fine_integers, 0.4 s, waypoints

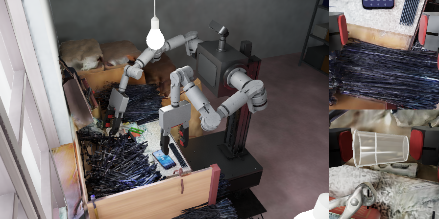R 731 -157 26, 41 16 -90, 19 -98 -9, 71. L 435 318 167, 0 3 -100, -99 -14 0, 106. Camera 922 1469 1288, -29 -77 -56, -94 35 0
73123,-15679,2575,-29324,-2608,-6487,7108,43460,31765,16680,-23585,20425,293,10600

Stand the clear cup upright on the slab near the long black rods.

73076,-15761,2451,-29336,-2606,-6468,7021,43471,31757,16686,-23576,20432,287,10600
